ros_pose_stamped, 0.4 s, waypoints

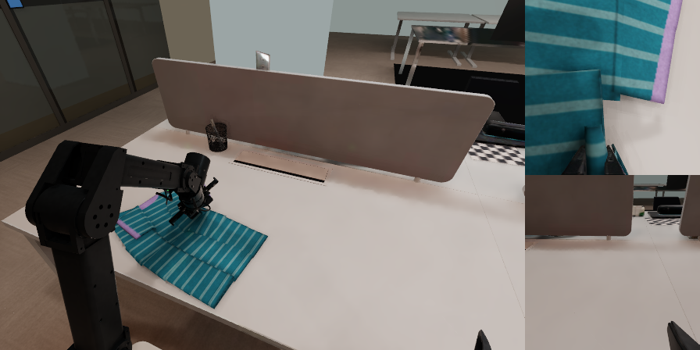R 246 -284 167, 100 7 -3, 7 -100 -2, 87. L 432 406 43, 45 29 -84, 86 -38 33, 12. Camera -39 6 603, 74 30 -60, 37 -93 0
right_pose: {position: {x: 0.2462, y: -0.2845, z: 0.1673}, orientation: {x: -0.716, y: -0.018, z: -0.697, w: 0.030}}
right_gripper: {position: 0.0873}
left_pose: {position: {x: 0.4319, y: 0.4063, z: 0.0425}, orientation: {x: 0.782, y: 0.557, z: 0.279, w: 0.012}}
left_gripper: {position: 0.0120}

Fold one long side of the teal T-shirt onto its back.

right_pose: {position: {x: 0.2462, y: -0.2845, z: 0.1675}, orientation: {x: -0.716, y: -0.017, z: -0.697, w: 0.030}}
right_gripper: {position: 0.0874}
left_pose: {position: {x: 0.4359, y: 0.4123, z: 0.0476}, orientation: {x: 0.774, y: 0.558, z: 0.300, w: 0.016}}
left_gripper: {position: 0.0276}
